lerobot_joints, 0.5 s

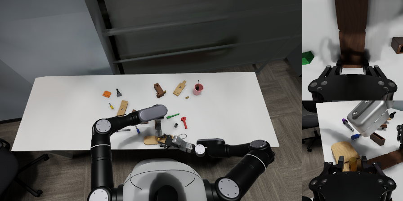R joints 63 54 -125 -107 47 -31 -9, 300 -20 51, 37 89 -26, 92 -39 0, 31. L joints -83 8 111 -74 24 -14 -63, 476 -6 19, 26 0 -97, -1 100 0, 37. Camera 59 29 1159, 43 0 -90, -5 -100 -2
{"right_j1.pos": 63.3, "right_j2.pos": 54.0, "right_j3.pos": -125.1, "right_j4.pos": -106.7, "right_j5.pos": 47.5, "right_j6.pos": -31.1, "right_j7.pos": -9.1, "right_grip.pos": 47, "left_j1.pos": -83.2, "left_j2.pos": 8.1, "left_j3.pos": 111.3, "left_j4.pos": -74.2, "left_j5.pos": 24.3, "left_j6.pos": -14.3, "left_j7.pos": -62.6, "left_grip.pos": 56}

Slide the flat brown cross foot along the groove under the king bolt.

{"right_j1.pos": 62.1, "right_j2.pos": 50.8, "right_j3.pos": -124.4, "right_j4.pos": -103.5, "right_j5.pos": 48.9, "right_j6.pos": -32.1, "right_j7.pos": -8.6, "right_grip.pos": 41, "left_j1.pos": -83.0, "left_j2.pos": 8.0, "left_j3.pos": 111.4, "left_j4.pos": -74.1, "left_j5.pos": 24.3, "left_j6.pos": -14.3, "left_j7.pos": -62.6, "left_grip.pos": 0}
